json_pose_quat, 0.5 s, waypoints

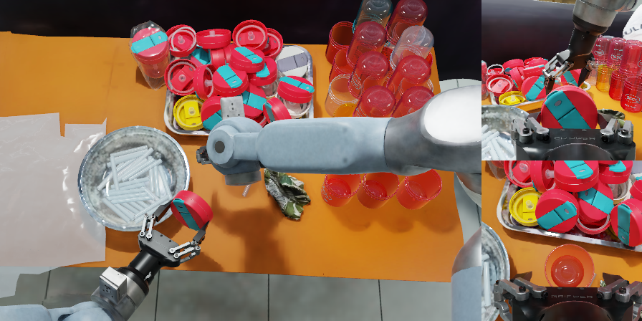R 529 16 95, 34 5 -94, 11 -99 -1, 104. L 391 98 137, 80 -52 -31, -54 -84 3, 82. Camera 115 2 1086, 37 0 -93, -1 -100 0
{"right": {"position": [0.529, 0.016, 0.095], "rotation": [0.014, -0.983, -0.054, -0.176], "gripper": 0.104}, "left": {"position": [0.391, 0.098, 0.137], "rotation": [0.178, 0.778, -0.217, 0.561], "gripper": 0.082}}

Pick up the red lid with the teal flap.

{"right": {"position": [0.534, 0.016, 0.082], "rotation": [0.011, -0.983, -0.054, -0.175], "gripper": 0.082}, "left": {"gripper": 0.071}}
